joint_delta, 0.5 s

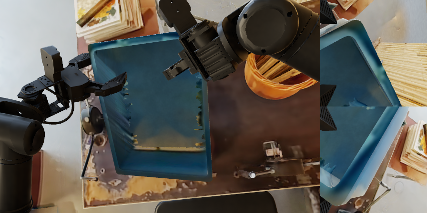R joints -90 -27 78 -74 -135 61 -54, 574 -31 266, 36 21 -91, 44 -90 -4, 108. L joints -48 47 -28 -96 43 59 -34, 612 176 258, 51 -62 -60, -73 -68 8, 108. Camera 298 -46 870, 25 17 -95, -13 -97 -21

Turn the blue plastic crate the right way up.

R539537512556619490611500 L445440404612424469436499
